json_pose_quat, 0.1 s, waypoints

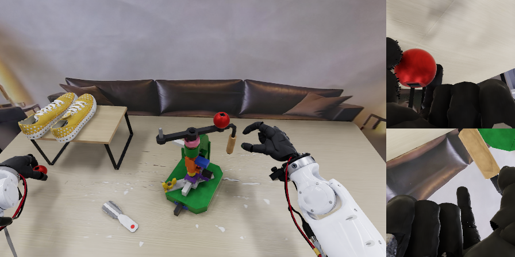R 528 -173 215, 24 96 -17, -97 24 0, 41, tips -50 -118 198, -29 -167 200, -42 -128 96, -29 -131 86, -8 -124 83. L 506 549 57, 39 -31 -87, 61 79 -1, 44, tips -25 122 204, -15 174 190, -28 134 93, -16 135 89, 2 128 78. Camera 83 -17 686, 72 1 -69, 1 -100 -1
{"right": {"position": [0.528, -0.173, 0.215], "rotation": [0.508, -0.470, 0.602, 0.399], "gripper": 0.041, "thumb": [-0.050, -0.118, 0.198], "index": [-0.029, -0.167, 0.200], "middle": [-0.042, -0.128, 0.096], "ring": [-0.029, -0.131, 0.086], "little": [-0.008, -0.124, 0.083]}, "left": {"position": [0.506, 0.549, 0.057], "rotation": [0.241, 0.312, 0.915, -0.085], "gripper": 0.044, "thumb": [-0.025, 0.122, 0.204], "index": [-0.015, 0.174, 0.190], "middle": [-0.028, 0.134, 0.093], "ring": [-0.016, 0.135, 0.089], "little": [0.002, 0.128, 0.078]}}

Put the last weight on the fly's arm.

{"right": {"position": [0.529, -0.173, 0.214], "gripper": 0.044, "thumb": [-0.050, -0.119, 0.198], "index": [-0.028, -0.166, 0.199]}, "left": {"position": [0.497, 0.478, 0.101], "rotation": [0.219, 0.474, 0.844, -0.126], "gripper": 0.000}}
